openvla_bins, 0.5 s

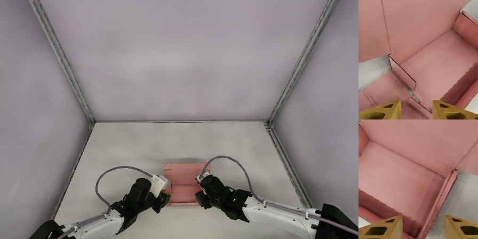R 102 318 784, -31 18 93, 86 -36 36, 32. L -59 322 789, 59 5 81, 75 35 -56, 23. Camera 861, 1 -70 -71

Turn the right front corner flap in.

124 132 124 128 81 82 89 131 123 126 111 90 98 88
